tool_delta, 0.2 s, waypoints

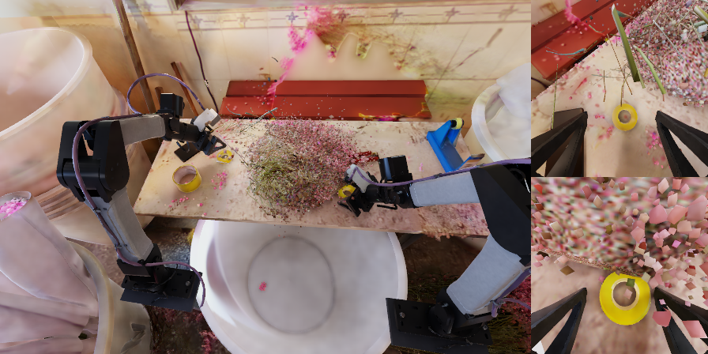R 226 709 395, -51 75 42, 65 1 76, 85. L -222 617 591, 58 70 42, 59 0 -81, 88. Camera 725, -6 83 56, 100 7 0

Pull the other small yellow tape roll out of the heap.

R501504500499500501499 L500500500500500500501
